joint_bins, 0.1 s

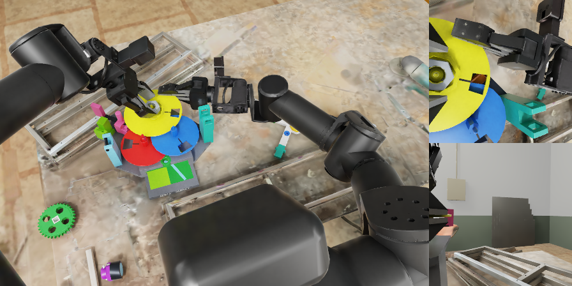R joints -52 -30 52 -60 -136 45 9, 597 -27 200, 42 91 -2, 0 -2 -100, 3. L joints 67 159 57 -71 65 15 -59, 543 22 233, -9 -50 -86, -98 18 0, 52. Camera 12 44 877, 48 -18 -86, -35 -94 0

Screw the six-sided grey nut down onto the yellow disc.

128 128 128 128 128 128 128 0 125 126 129 120 138 142 143 125
